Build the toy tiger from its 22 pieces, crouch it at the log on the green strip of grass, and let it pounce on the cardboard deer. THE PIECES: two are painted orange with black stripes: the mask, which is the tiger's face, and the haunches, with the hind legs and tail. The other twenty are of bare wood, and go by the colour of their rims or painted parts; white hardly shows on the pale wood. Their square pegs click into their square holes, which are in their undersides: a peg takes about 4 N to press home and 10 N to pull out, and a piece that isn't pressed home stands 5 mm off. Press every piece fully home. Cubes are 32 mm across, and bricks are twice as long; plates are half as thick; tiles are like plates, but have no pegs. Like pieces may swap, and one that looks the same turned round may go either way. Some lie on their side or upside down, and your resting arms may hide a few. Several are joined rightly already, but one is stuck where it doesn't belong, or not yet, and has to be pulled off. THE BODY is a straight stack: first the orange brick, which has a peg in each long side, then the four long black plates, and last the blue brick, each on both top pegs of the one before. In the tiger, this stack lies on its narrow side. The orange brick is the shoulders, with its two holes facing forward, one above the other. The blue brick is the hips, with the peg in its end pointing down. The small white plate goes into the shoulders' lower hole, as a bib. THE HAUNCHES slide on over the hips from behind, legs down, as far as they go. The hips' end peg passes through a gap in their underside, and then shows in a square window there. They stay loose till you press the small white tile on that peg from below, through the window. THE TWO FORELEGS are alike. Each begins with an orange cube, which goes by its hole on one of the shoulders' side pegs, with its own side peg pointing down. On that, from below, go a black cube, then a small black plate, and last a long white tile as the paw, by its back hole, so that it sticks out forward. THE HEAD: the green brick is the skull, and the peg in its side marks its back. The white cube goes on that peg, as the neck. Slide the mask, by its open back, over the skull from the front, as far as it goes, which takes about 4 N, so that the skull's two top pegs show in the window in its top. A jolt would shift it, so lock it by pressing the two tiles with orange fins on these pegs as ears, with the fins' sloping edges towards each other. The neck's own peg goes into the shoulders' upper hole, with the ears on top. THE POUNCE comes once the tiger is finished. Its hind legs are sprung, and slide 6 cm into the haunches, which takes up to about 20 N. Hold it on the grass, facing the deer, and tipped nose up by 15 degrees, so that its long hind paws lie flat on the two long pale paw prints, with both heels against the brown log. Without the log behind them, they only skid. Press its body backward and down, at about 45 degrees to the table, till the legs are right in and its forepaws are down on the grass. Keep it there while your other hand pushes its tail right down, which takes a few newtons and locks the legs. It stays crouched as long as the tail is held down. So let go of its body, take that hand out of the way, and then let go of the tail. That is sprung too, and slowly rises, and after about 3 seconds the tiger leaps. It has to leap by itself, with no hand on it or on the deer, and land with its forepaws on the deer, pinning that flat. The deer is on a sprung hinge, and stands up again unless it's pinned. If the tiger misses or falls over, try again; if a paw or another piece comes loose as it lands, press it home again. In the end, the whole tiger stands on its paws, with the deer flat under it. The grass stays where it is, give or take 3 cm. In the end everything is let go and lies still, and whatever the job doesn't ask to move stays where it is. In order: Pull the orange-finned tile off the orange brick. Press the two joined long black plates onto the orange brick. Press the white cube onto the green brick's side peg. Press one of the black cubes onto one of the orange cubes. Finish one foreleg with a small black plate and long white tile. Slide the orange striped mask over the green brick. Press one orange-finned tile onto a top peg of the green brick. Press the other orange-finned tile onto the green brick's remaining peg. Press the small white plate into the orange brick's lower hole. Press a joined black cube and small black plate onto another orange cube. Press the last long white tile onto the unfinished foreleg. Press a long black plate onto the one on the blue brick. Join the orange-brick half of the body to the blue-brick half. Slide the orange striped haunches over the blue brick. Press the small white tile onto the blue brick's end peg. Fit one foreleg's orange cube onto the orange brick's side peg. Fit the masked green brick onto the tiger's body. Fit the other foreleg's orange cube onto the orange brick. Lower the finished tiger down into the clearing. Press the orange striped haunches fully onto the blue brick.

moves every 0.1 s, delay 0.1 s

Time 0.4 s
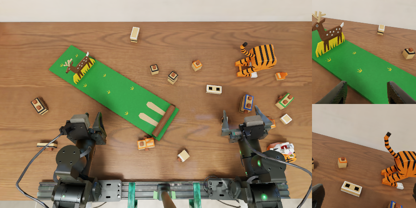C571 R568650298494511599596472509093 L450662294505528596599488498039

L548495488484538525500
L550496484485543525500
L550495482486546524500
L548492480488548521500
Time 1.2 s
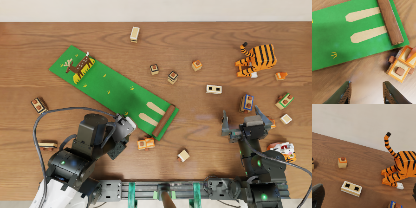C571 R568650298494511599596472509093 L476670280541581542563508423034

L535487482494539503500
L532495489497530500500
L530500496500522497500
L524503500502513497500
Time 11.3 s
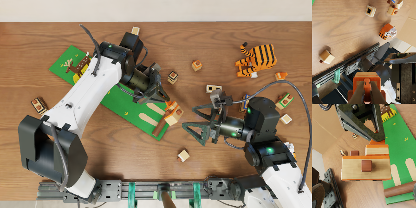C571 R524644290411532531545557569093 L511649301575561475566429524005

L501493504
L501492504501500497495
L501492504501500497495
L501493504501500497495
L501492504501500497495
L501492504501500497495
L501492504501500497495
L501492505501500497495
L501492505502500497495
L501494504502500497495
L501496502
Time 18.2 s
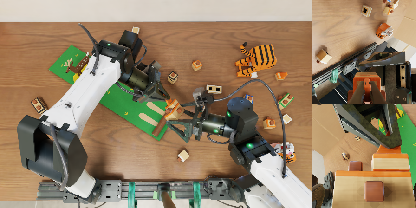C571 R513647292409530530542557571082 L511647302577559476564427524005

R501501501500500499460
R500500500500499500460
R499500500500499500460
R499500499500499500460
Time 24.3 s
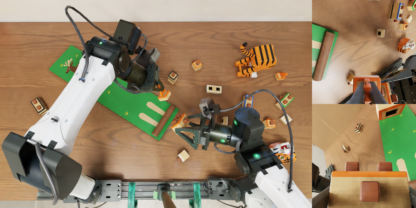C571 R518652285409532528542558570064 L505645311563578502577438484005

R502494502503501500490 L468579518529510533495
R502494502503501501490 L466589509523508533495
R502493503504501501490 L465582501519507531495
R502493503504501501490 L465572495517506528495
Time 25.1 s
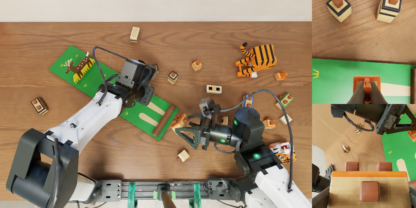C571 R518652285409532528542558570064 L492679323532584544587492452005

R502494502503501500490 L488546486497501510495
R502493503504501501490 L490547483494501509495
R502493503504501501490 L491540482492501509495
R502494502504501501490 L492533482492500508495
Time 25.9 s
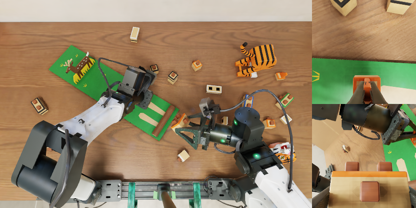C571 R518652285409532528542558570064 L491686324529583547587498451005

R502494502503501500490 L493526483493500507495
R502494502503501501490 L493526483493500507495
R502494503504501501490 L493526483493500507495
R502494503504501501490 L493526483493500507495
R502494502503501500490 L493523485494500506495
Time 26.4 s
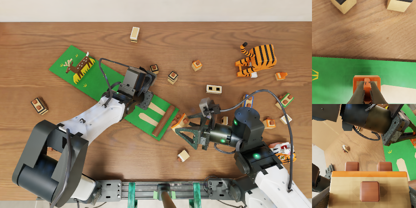C571 R518652285409532528542558570064 L490689322527585545587499451005

R502495502 L495514491497500504495
R502495502503501500490 L497506496
R502493503504501501490 L499503498
R502493503504501501490 L499503498
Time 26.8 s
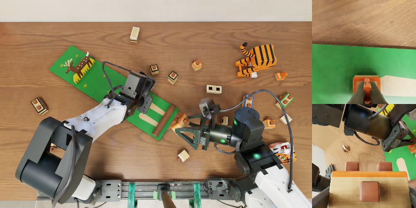C571 R518652285409532528542559569064 L489691320524587543587500451005

R502493503504501501490 L500503498
R502494502504501501490 L500502498
R502494502503501501490 L499502498
R502494502503501500490 L500502498
R502494502503501500490 L500502498
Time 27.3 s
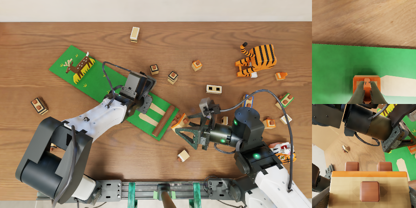C571 R518652285409532528542558570064 L489691320524587543587500451005

R502494502503501501490 L500503498
R502493503504501501490 L500503498
R502493503504501501490 L500502498
R502494503504501501490 L500502498
R502494502504501501490 L500502498
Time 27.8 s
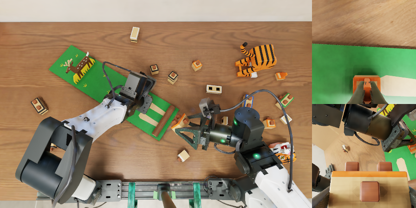C571 R518652285409532528542558569064 L489691320524587543587500451005

R502494502503501500490 L500503498
R502495502 L500502498
R502494502503501501490 L500502498
R502493503504501501490 L500502498
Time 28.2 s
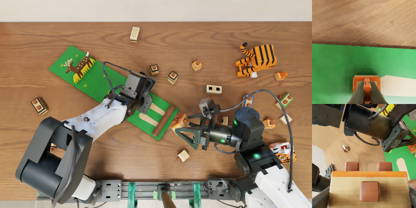C571 R518652285409532528542559569064 L489691320524587543587500451005

R502494503504501501490 L500502498
R502494502503501501490 L499502498499501500529
R502494502503501500490 L499502498499501500529
R502495502 L500502499500500500518
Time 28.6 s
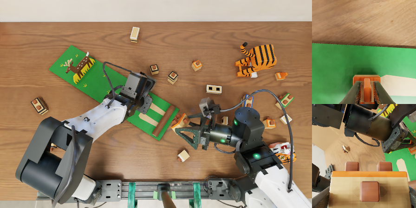C571 R518652285409532528542558570064 L489692320524587543587500451023

R502494502503501501490
R502493503504501501490
R502494502504501501490
R502494502503501501490
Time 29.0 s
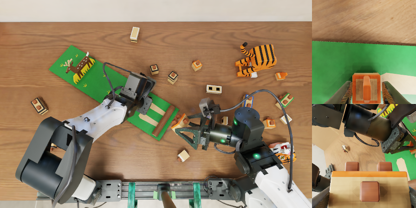C571 R518652285409532528542558569064 L489692319523588542587500451033

R502494502503501501490
R502494502503501500490 L498490496
R502494502503501500490 L495480492
R502494502503501501490 L484462493501496499500
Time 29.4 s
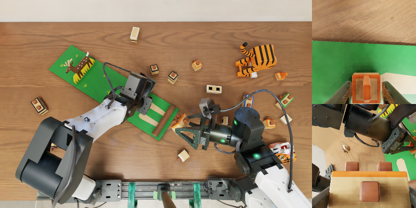C571 R518652285410532528542559569064 L488693317522589540587500451033

R502493503504501501490 L476443501504493498500
R502493503504501501490 L457448516506485497500
R502493503504501501490 L439457532507477497500
R502494502504501501490 L428468535507473498526
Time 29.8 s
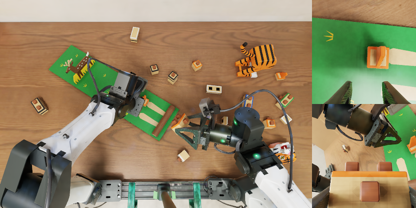C571 R518652285409532528542558569064 L478683315518590540591500459033

R502494502503501501490 L424474531506472499526
R502494502503501501490 L422476524507472499512
R502494502503501500490 L420477520507471499500
R502494502503501500490 L419478513507471500500
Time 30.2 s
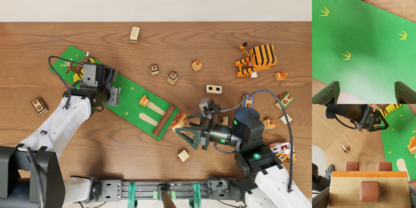C571 R518652285409532528542558570064 L453681321505590544599501488058

R502494502503501501490 L418478508507471500500
R502493503504501501490 L418478501507471501500
R502493503504501501490 L417478496507471501500
R502493503504501501490 L419478490507471502500
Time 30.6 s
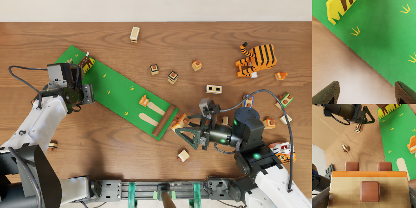C571 R518652285409532528542559569064 L427681319491590543598501519058

R502494502504501501490 L419478485507471502500
R502494502503501501490 L425480481507473503500
R502494502503501501490 L429480479507474503500
R502494502503501500490 L439486479506477503500
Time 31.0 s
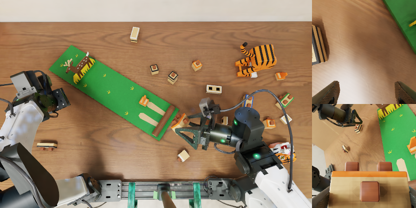C571 R518652285409532528542558570064 L404681311478589539588501547058

R502494502503501500490 L446492479505479503500
R502494502503501501490 L459503489504485502500
R502493503504501501490 L470514495502490501500
R502493503504501501490 L481519500501494500500
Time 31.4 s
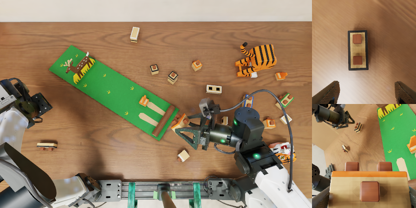C571 R518652285410532528542559569064 L388681306468587538578501563058

R502494503504501501490 L487516500500496499500
R502494502504501501490 L491509497500496499500
R502494502503501500490 L493503496500496499500
R502495502 L493499496501496500500
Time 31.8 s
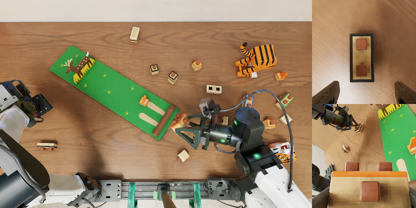C571 R518652285409532528542558570064 L386686307467587537577501564058

R502494502503501501490 L493498496501497500500
R502493503504501501490 L493498496501497500500
R502494503504501501490 L493499496501497500500
R502494502503501501490 L493499496501497500500
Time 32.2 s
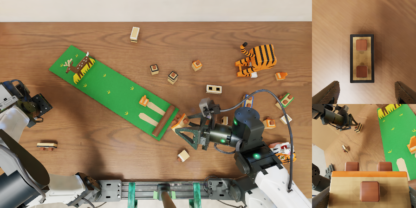C571 R518652285409532528542558569064 L386686307467587537577501564058

R502494502503501500490 L494499496500497500500
R502495502503501500490 L494499495500497500500
R502494502503501501490 L494499495500497500500
R502493503504501501490 L494499495500497500500
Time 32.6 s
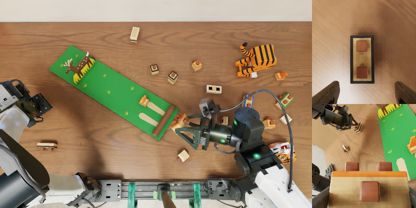C571 R518652285409532528542558569064 L386686307467587538577501564058

R502494502503501501490 L494499495500497500500
R502494502503501501490 L494499495500497499500
R502494502503501501490 L495499496
R502494502503501501490 L497499498
R502494502503501501490 L498499500
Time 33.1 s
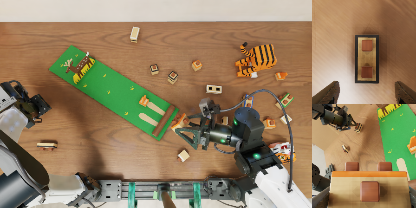C571 R518652285409532528542558569064 L385686306467587537576501565058

R502494502503501501490 L498499500
R502495502503501500490 L498498500
R501497502 L498498500
R500498502 L498498500
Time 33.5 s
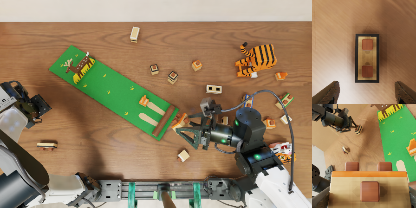C571 R519651285409531529542557570064 L385686306467587537575501566058

R500498502 L498498501
R501498501 L498498501
R500498502 L498498501
R500498502 L498498501
R500498502 L498498501
R500498502 L494506506
R500498502 L491513511500500501500
R500498501 L488519515
R500498501 L486517518502500503500
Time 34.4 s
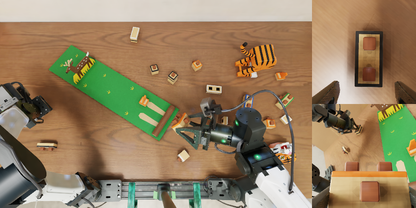C571 R519651285409531529542557571064 L384693307468588534575501566058

R501498502 L486511518502500503500
R500498501 L488507515502500503500
R500498501 L491500513503501503500
R500498501 L493495511503501503500
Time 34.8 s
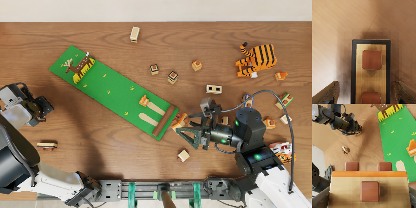C571 R519651286409531529542557571064 L382698309468588534575502566058

R500498501 L494492509502501503500
R500498501 L494492509502501503500
R500498501 L494492509502501503500
R500498501 L494492509502501503500
R500498501 L494492509502501503500
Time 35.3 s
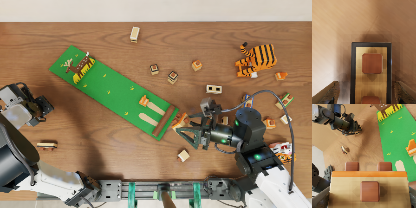C571 R519651286410531530543557570064 L381698309468588535575502566058

R500498501 L494492509502501503500
R500498501 L496494507
R500498501 L499497504
R500498501 L500499502
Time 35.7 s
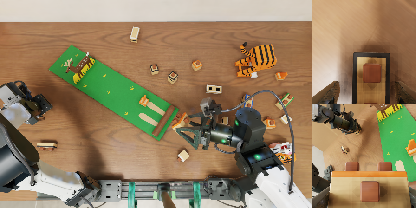C571 R519651286410531530543557570064 L380697311466587536575502567058

R500497501
R500498501
R500498501
R500498501
R500498501
R500498501
R500498501
R500498501
R500498500
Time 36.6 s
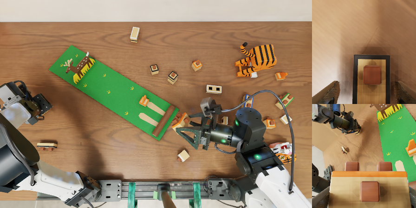C571 R519651286410531530543556571064 L380697311465587536575502566058

hold
hold
hold
R497504501496497498490 L500500500500500499460
R494508502491495496490 L500500500500500499460
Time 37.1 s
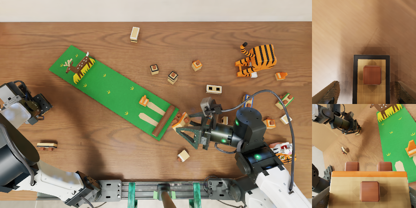C571 R519651286410531530543557570064 L380697311465587536575502566048

R488515502485490492490 L501500501500500499463
R484522499480487489490 L501500501500500499470
R482524497479483489490 L501488501500500500470
R480521494480481491490 L500477501500500500470
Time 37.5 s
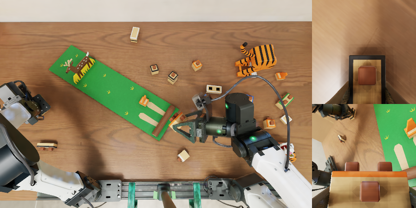C571 R517657288413547515546567558064 L380697311466587536575502566031

R480518493482481493490 L512461507501502495490
R480516492484482495490 L523446515503505493490
R477510497490487499490 L540437528507509488490
R474506503494490501490 L556437534509511483490
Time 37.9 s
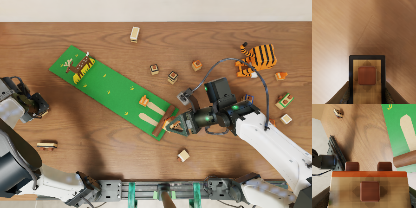C571 R511665287419557487545575548064 L386687311476592530578500563031

R476502502496494502490 L569446528508511477490
R479501502496496502490 L575450523506511475490
R487502498495498501490 L581460516505510473490
R491503496495498501490 L585468513504510471490
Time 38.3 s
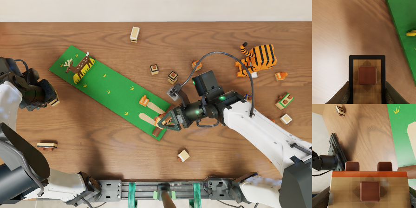C571 R505665290419557484543575550064 L405676315499595530583484553031

R494503494496499501490 L588478506500508468490
R495503493496498501490 L589484501498508467490
R495503493496498501490 L589485496495507466490
R495503493496498501490 L590487490491506465490
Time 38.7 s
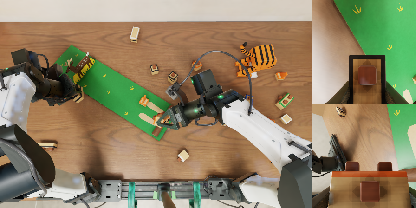C571 R505665291419557484543575550064 L431672316530592525581462544031

R495503493496498501490 L590487482486505464490
R496503493496498501490 L589488477482504464490
R496503492496498501490 L583487473480503465490
R495503492496498501490 L579486470477502466490
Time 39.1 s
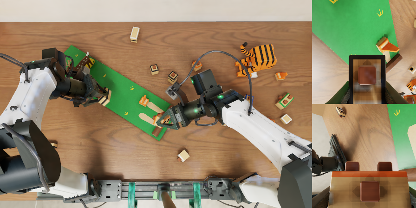C571 R505665291419557484543575550064 L458669312559581509571444543031

R495503493496498501490 L569489468475501469490
R496504492496498501490 L562490468475500472490
R496504493496498501490 L551491471476499476490
R495503492496498501490 L544490473477498479490
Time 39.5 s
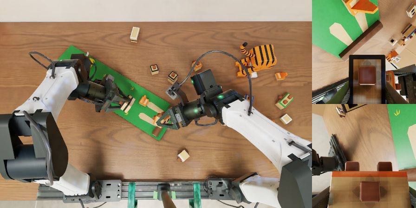C571 R505665291419557484543575550064 L478667304577563490558437552031

R496504492496498501490 L534490478480497482490
R496504493496498501490 L527491480482497485490
R496504493496498501490 L517493486486497489490
R495504492496498501490 L511495489489497492490
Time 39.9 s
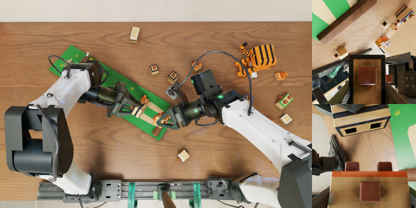C571 R505665291419557484543575550064 L488665299585550482550437560031

R495504492496498501490 L507496491491498495490
R496504492496498501490 L506497491492498496490
R496504492495498500490 L506497491493498496490
R496504492495498501490 L506497492493498496490
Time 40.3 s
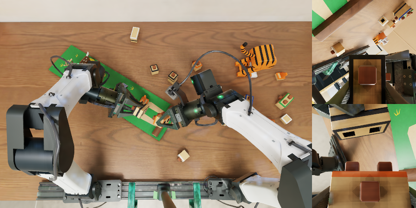C571 R505664291419557484543575550064 L488664298586548481548438561031

R496503493496498501490 L506497492493498496490
R496504493496498501490 L506498492493498496490
R496504493496498501490 L506498492494498496490
R496504493496498501490 L506498492494499496490
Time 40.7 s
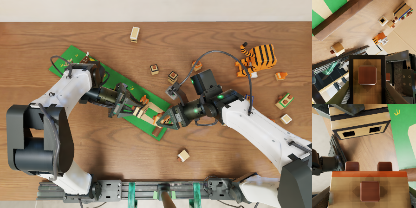C571 R505664291419557483543575550064 L488664298586547481548438562031

R495504493496498501490 L506498491494499496490
R496504493496498501490 L506497491494499496490
R496503494496499500490 L505497492494499496490
R497502494497499501490 L505497492494499496490
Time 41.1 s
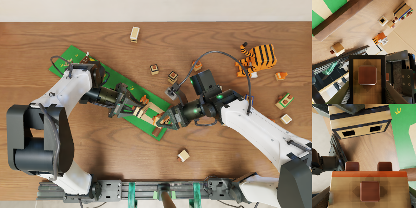C571 R504665290419557483542576550064 L489664298586547481548438562031

R497502494497499501490 L505497492494498496490
R497502494497499501490 L505497492494499496490
R497502494497499500490 L505497492494499496490
R497502494497499500490 L505498492494499496490
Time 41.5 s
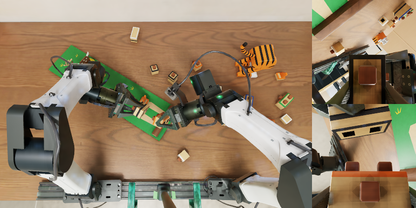C571 R504665290419556483542576549064 L489664298586547481548438562031

R497502494497499500490 L505498493495499496490
R498502495497499501490 L505498493495498496490
R498502495497499501490 L505497493495499496490
R498502495 L505497492494499496490
R498503495 L505497492494499496490
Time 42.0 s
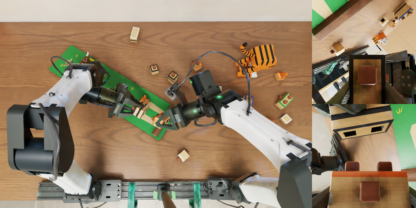C571 R504665290419556482542576549064 L489664298586547481548438562031

R498503496 L505497493495498496490
R498503496 L505498493495499496490
R499503496 L505497493495499496490
R499503496 L505497493494498496490
R498503496 L505497493495499496490
R498503496 L505497493494499496490
R499503496 L505497493494498496490
R499503496 L505497493495498496490
R499503496 L505497493495499496490
R499503496 L505497493495499496490
R499503496 L505497493495499496490
R499503496 L505497493495499496490
R499502497 L505497493495498496490
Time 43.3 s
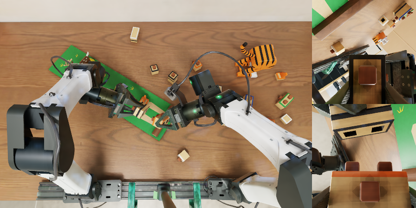C571 R504665290419556481542577548064 L489664298586547481548438562031

R499502497 L505497493495499496490
R500502498 L505498493495499497490
R500502498 L504498494495499497490
R500502498 L504498494496499497490
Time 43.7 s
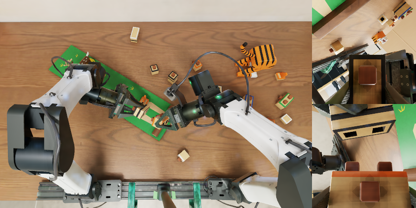C571 R503665289419555481541577548064 L489664298587546481547438563031

R500502498 L504498494496499497490
R500502498 L504498494496499497490
R500502498 L503499494496499498490
R500502498 L503499494496499498490
R501502498 L503499494496499498490
R501503498 L503499494495499498490
R501503498 L503499494495499498490
R501502498 L503498495496499498490
R501503498 L503499495496499498490
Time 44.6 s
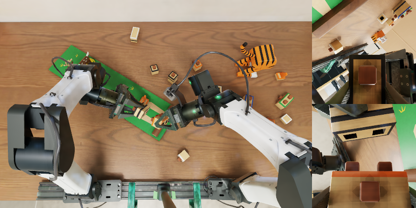C571 R503665289419555481541577548064 L489664297587545480546438564031

R501503498 L503499495496499498490
R501503498 L503499496496499498490
R501503498 L502499496497499498490
R501503498 L502499496497499499490
R501503498 L502499496497499499490
R501502498 L502499496497499499490
R501502498 L502499496497499499490
R501501499 L502499496497499499490
